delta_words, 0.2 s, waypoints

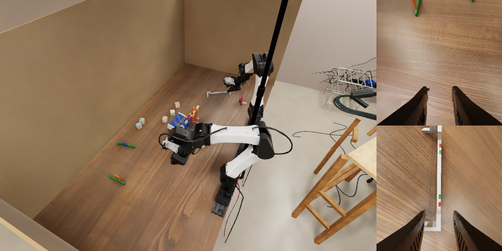R 300 991 1347, -54 80 28, -13 -40 91, 37. L -66 843 596, -48 87 14, 30 1 95, 30. Camera 1046, 0 72 70, 100 0 0

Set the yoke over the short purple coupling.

R left 7 down 9 away 4 tipaway 0 open 1 L close 1
